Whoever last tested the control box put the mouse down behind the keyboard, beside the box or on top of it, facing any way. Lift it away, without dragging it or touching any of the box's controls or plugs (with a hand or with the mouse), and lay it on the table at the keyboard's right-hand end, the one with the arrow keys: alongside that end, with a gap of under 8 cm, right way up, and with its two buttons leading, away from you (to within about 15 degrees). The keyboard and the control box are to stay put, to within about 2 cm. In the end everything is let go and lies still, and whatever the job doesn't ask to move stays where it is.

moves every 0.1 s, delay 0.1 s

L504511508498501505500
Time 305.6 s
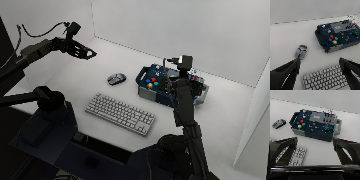C546 R539674426511561579402495518071 L446678483563556554570489429071

L508522516496502509500
L514537527493504515500
L518545535492505518500
L521549539491506520500
L523548542491506520500
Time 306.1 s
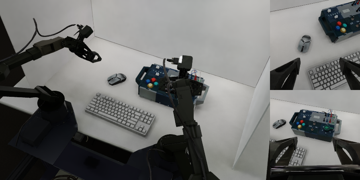C546 R539674426511561579402495518071 L451694492553573544567497426071

L523548543491507520500
L523548544490508520500
L522549543490508520500
L521549541490509519500
L519547537490509518500
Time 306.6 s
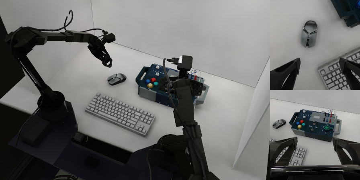C546 R539674426511561579402495518071 L460719509528593523557503418071

L518545533490509516500
L515540528491508514500
L514537525492507512500
L511531520494506509500
L510527516496505507500
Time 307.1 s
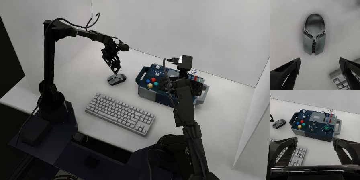C546 R539674426511561579402495518071 L466743520505600504547501412071

L508521512499503503500
L507517509500502501500
L507509507
L506505507503501498500
L506498506503501498500
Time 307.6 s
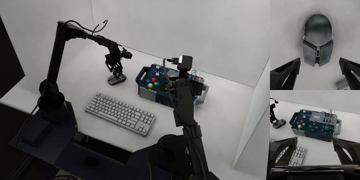C546 R539674426511561579402495518071 L467756523499600498544499410071

L506493505503501498500
L506490505503501498500
L506490505503501498500
L506490504502501498500
L506490504502501498500
L505490504
L505491503
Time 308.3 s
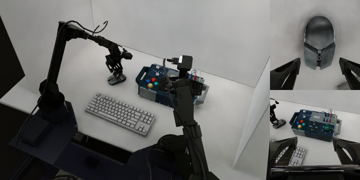C546 R539674426511561579402495518071 L467757523499600499543500410071

L504492503
L503495501
L502497501
L501498500
hold
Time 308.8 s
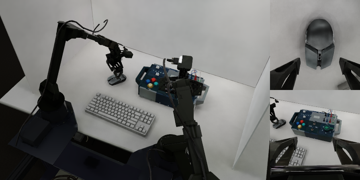C546 R539674426511561579402495518071 L468755524500600501543500410071

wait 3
L502508501
L504517501501500501500
L503516500
L500514498
L499509499
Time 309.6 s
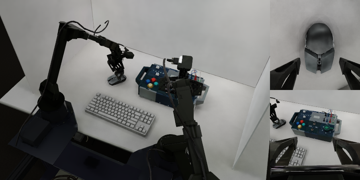C546 R539674426511561579402495518071 L470756525501600502542502409071

L497509499
L497508498
L497508498
L498511498
L498514499
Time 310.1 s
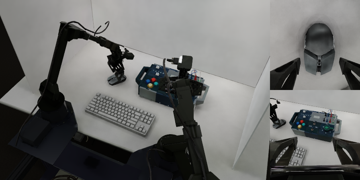C546 R539674426511561579402495518071 L469758524500600502542502409071

L499515499
L499515500
L499514499
L499512500
L499509500
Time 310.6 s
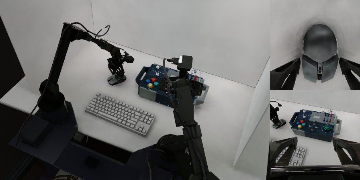C546 R539674426511561579402495518071 L469764524500600502543502410071

L500506500
L500503500500500500475
L500501500500500500475
L500500501500500500486
L500500501500500500488
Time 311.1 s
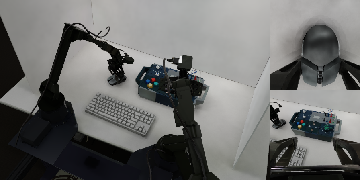C546 R539674426511561579402495518071 L469766524500600502542502409059

L499501500500500500488
L500501500500500500488
L500495501
L501488502
L501477502
L501467502
L502461503
L501461502
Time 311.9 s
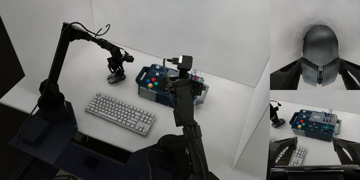C546 R539674426511561579402495518071 L469761524498600500543501409059

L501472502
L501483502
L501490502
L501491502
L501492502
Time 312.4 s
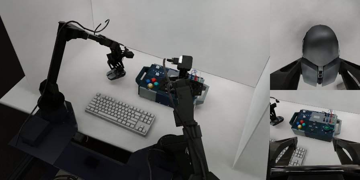C546 R539674426511561579402495518071 L469755524499600500543501410059

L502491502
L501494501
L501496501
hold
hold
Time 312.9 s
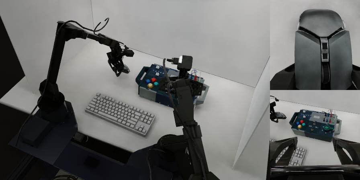C546 R539674426511561579402495518071 L469752524500600502543502410048

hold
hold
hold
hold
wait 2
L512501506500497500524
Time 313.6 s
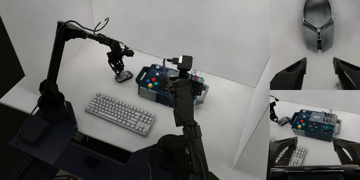C546 R539674426511561579402495518071 L469752524500600502543502410047

L523502512500495500524
L528510513500494500514
L527517510499495500500
L516515506499497501500
L508517503
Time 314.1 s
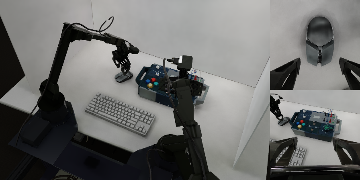C546 R539674426511561579402495518071 L478753529501600503549502413070

L504519501
L502517499
L502511499
L501507499
L502505499
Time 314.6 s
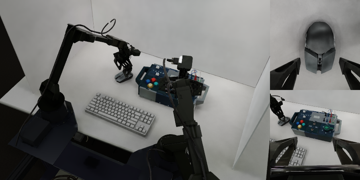C546 R539674426511561579402495518071 L479757530500600502550502413070

L501506499
L501506499
L501509499
L501512499
L501509500
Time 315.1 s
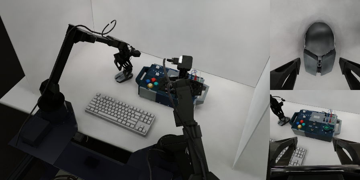C546 R539674426511561579402495518071 L480759530500600502550502413070

L500509500
L500508500
L500509500
L499507500
L499507500
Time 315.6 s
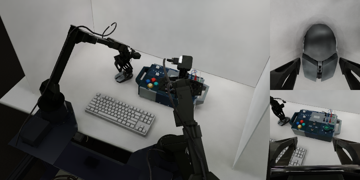C546 R539674426511561579402495518071 L480763530500600502550502413070

L499508500
L500506500
L500505500
L500503500
L500503500
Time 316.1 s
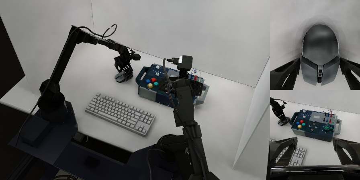C546 R539674426511561579402495518071 L480765530500600502550502413070

hold
hold
hold
hold
L500500500500499500476
L500500500500499499476
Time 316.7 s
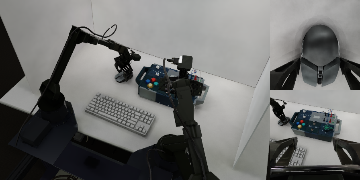C546 R539674426511561579402495518071 L480766530500600502550502413065

L500500500500500500486
L500500500500500500488
L499500500500500500488
L499500499500500500488
L500494500
L501488502
L501477501
L502465502
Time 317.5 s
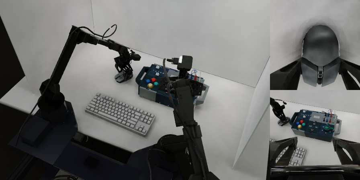C546 R539674426511561579402495518071 L479765529499600501550501413059

L503459503
L502460502
L502471502
L502482502
L502489502
